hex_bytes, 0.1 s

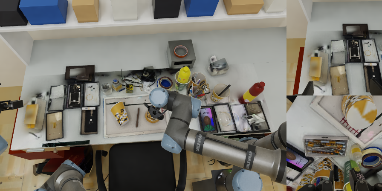R 147 1004 428, 29 90 33, -73 -2 68, 28. L -531 779 322, -6 86 50, 100 2 9, 88. Camera 1220, 0 91 42, 100 0 0

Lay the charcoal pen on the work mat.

7847E17E3823815849AD6800800800800800800000
